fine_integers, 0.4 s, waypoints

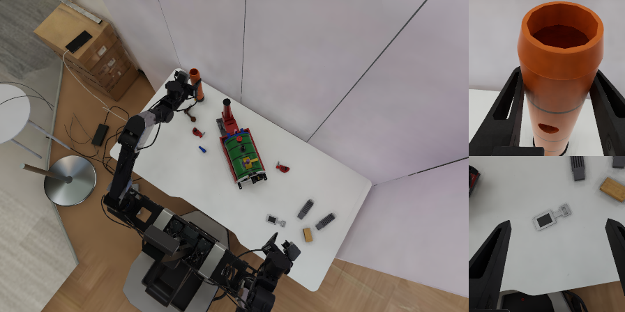R 220 -332 290, 74 -6 -67, -22 -96 -15, 72. L 639 355 201, 95 8 -29, 9 -100 1, 48. Camera 165 -159 1323, 22 14 -97, 53 -85 0
22029,-33212,28980,-27982,4035,-12469,7210,63886,35452,20062,-24904,-1146,-18392,4800

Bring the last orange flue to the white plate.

29530,-27052,33220,-23951,7784,-13177,7362,61984,30543,28982,-25613,-486,-19356,413
